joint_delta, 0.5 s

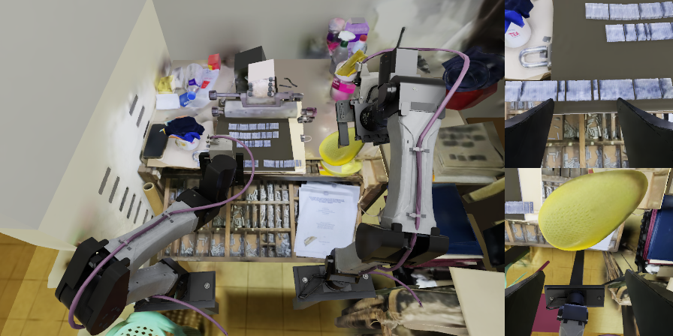R joints -10 86 111 -88 -5 -10, 273 -269 195, 47 0 -88, 2 -100 1, 87. L joints -38 69 37 4 -30 -15, 319 75 31, 91 -8 -41, -9 -100 0, 69. Camera -118 6 745, 51 -2 -86, -5 -100 -1

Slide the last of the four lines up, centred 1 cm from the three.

L530583536528520516501
